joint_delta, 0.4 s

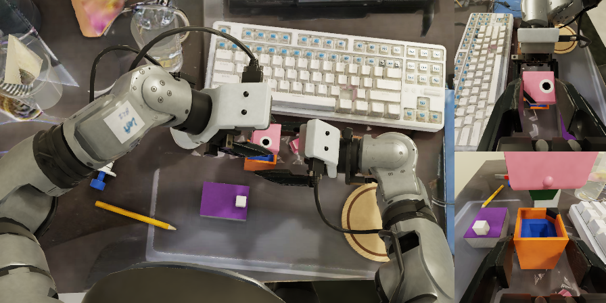R joints -42 -23 37 60 30 -34 75, 267 -31 39, -2 95 -30, 100 2 0, 55. L joints -54 42 -39 -14 -28 49 -49, 266 -27 127, 2 -79 -62, -100 -3 0, 35. Camera 100 0 729, 23 3 -97, 14 -99 0

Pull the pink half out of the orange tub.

R543402497327521581475501 L498493519532474511484465
